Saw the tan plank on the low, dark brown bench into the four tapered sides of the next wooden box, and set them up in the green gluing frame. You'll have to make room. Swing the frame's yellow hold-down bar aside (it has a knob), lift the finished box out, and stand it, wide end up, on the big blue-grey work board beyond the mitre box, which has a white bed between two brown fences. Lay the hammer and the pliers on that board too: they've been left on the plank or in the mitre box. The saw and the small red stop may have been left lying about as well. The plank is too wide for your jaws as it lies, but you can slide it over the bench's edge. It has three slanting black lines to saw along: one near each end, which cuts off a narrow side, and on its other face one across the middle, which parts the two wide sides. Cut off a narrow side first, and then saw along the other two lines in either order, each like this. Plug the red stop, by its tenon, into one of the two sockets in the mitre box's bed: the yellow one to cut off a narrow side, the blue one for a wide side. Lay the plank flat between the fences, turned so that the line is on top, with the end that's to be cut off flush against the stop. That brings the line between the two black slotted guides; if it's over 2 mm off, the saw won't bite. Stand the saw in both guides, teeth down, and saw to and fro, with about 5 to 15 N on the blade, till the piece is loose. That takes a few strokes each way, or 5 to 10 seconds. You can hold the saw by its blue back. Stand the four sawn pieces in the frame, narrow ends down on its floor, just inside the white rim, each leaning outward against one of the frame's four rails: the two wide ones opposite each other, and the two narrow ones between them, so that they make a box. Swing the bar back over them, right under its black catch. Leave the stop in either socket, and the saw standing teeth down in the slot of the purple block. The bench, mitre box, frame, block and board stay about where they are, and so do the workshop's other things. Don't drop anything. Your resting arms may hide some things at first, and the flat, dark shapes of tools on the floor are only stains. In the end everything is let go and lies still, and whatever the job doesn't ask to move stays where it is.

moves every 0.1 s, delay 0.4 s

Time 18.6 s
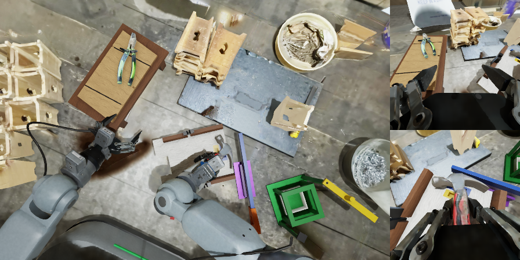C585 R521720244546583532558500419033e555613181 L447694275545557568584499445102e363641148

R526492543501488501490
R534495549501488499490
R536495550501488499490
R536496548500487500490
R538496548500488499490e505493498
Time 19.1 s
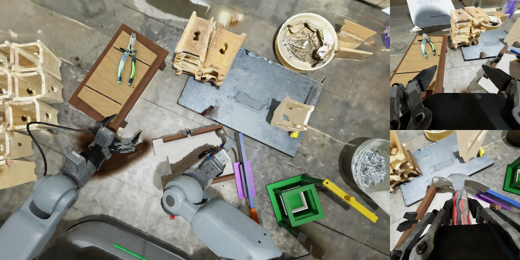C585 R526711252541584536566500425033e560607179 L447694275545557568584499445102e363641148

R538499548501488499490e500499501
R535504547502488500490
R536512543501489499490
R535514545501489498490
R530522537501492498490
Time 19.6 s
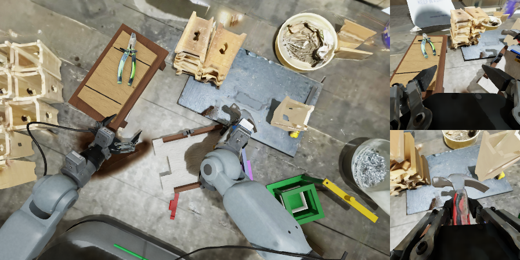C585 R541711275530584545583500444033e564601179 L447694275545557568584499445102e363641148

R528527528501494497490e477519515
R518537514501497498490e474527510
R510543503
R505539501
R505532501
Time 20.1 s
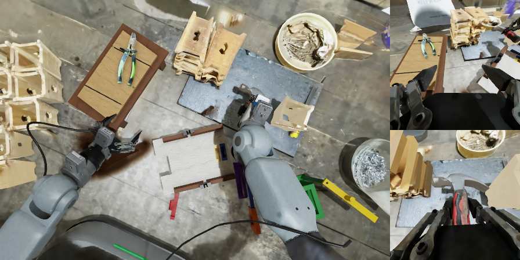C585 R554719296520583552593501463033e558604185 L447694275545557568584499445102e363641148

R507516501
R507505500
R504498503
R501497503
R499497503
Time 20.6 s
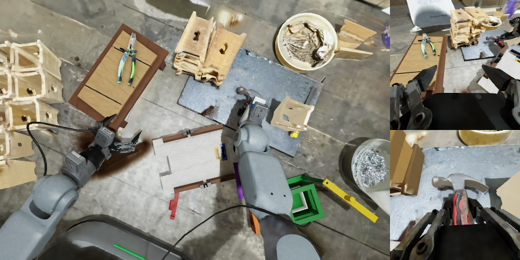C585 R556738297519583552594501465033e545615190 L447694275545557568584499445102e363641148

R499498503
R499498504
R499497503
R499498503
R499498503
R500498503
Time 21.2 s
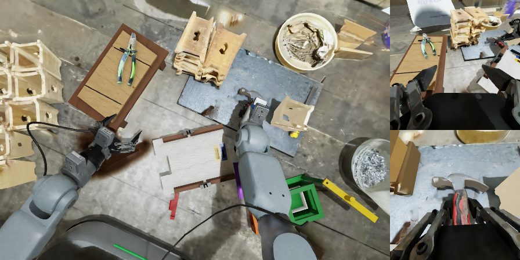C585 R558739297520583552593500464033e544616190 L447694275545557568584499445102e363641148

R500498503
R500498503
R499498502
R499498502
R499498503
R500498503
R500498502
R499498502
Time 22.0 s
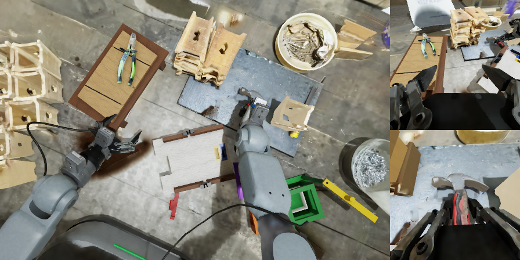C585 R558739297520583552593500464033e544616190 L447694275545557568584499445102e363641148

R499498502
R499498503
R500498503
R500498502
R500504502
R500510502
R500514502
R502515501
R505508501500501499520
R505502500500501499520
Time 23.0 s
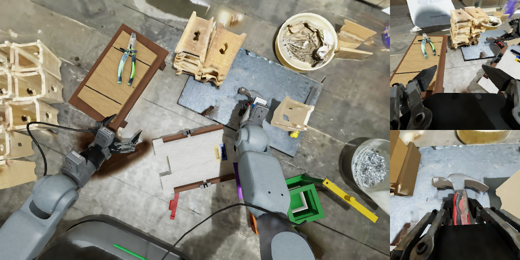C585 R557740298520583552593501464033e542617190 L447694275545557568584499445102e363641148

R503500500500500499517
R501500500500500500506
hold
hold
hold
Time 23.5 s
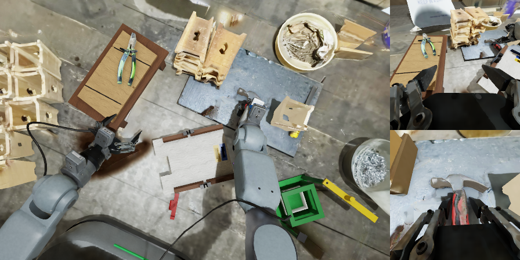C585 R557744298520583552593500464048e537620192 L447694275545557568584499445102e363641148

hold
R499493496
R497486491
R492476488
R485471487
R479465483500494502500
R475461481499490502500
R475460479498487502477e536475472
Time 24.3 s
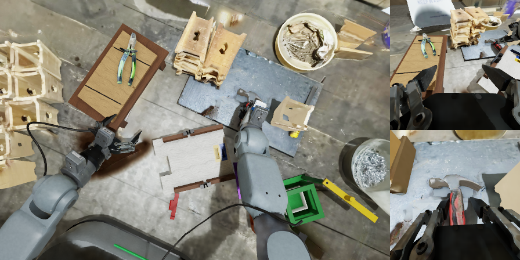C585 R559741295522583552593499463051e544617189 L447694275545557568584499445102e363641148

R473461479498486503477e531477472
R474461479499487504483
R475459481499486503494
R476460479498485503500
R477461478498486503500
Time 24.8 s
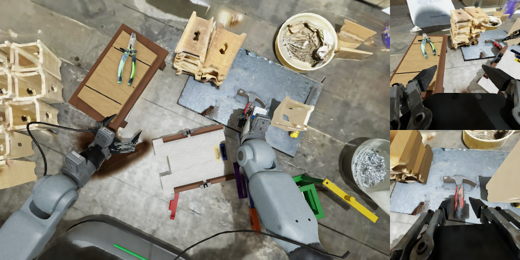C585 R552724284514584552597500475040e563605177 L447694275545557568584499445102e363641148

R477466476499485502500
R474470474500484502500
R473479469500483503500
R473484468500481504500
R471492464501480504500
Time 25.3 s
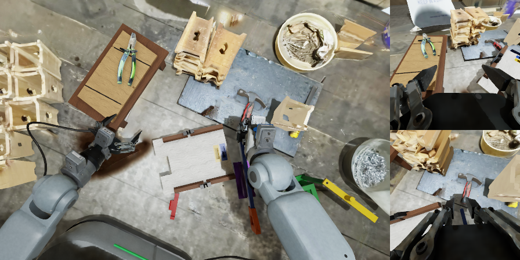C585 R542705274497586551600504499029e574591165 L447694275545557568584499445102e363641148

R471496463502479504500
R469500460502478505500
R470500461502479505500
R471500461503480505500
R470499462504479505500
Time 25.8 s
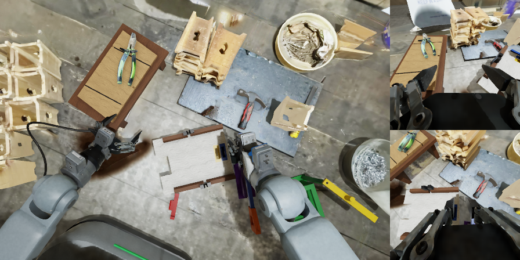C585 R529696258476585547594509532029e580583154 L447694275545557568584499445102e363641148

R471500461505480505500
R471499462506480506500e501505485
R470500460506481507500e501508484
R470500461507482508500
R470500461508481508500
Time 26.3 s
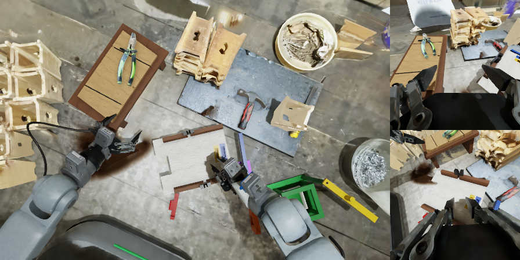C585 R514696239452579539574513566029e581580147 L447694275545557568584499445102e363641148

R471502460508481507500
R476509465506484506500
R479513469505486505500
R484523476504489504500
R487530481503492503500e493525509
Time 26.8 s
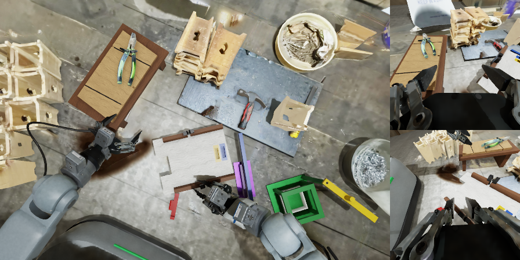C585 R499695220431566528544509589029e581583142 L447694275545557568584499445102e363641148

R493541488502495502500e490531510
R496545493502498502500
R498549496501499501500
R499549494501498500500
R499549495
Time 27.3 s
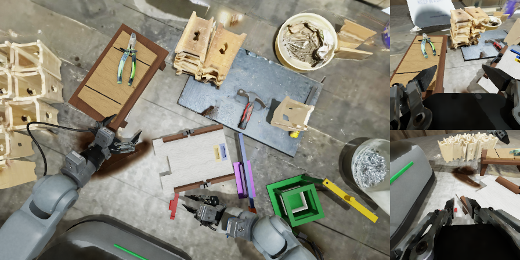C585 R490705208421559518524503597029e579591146 L447694275545557568584499445102e363641148

R500550494500499500500e478539506
R500544494500498501500e478537502
R501537496
R502521500
R502508500
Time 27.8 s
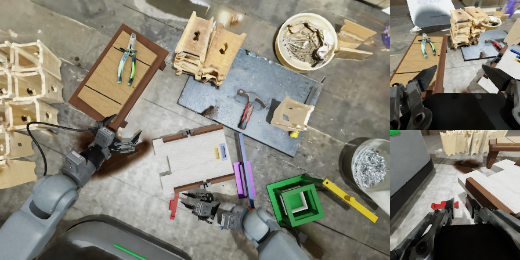C585 R487728206419556516520501598029e572607153 L447694275545557568584499445102e363641148

hold
hold
hold
hold
R491505500
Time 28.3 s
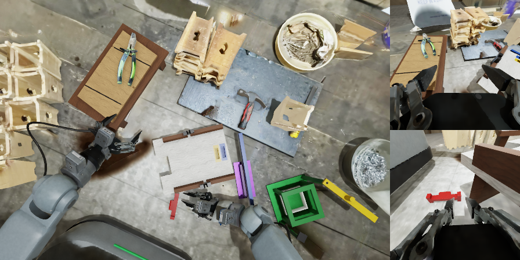C585 R487739204418556515519501598029e565618154 L447694275545557568584499445102e363641148

R484510501
R480512501
R483513502e488515498
R492508502501500500472e493510495
R498503501501501500472
R502501501500501499482
R501500500500500499489
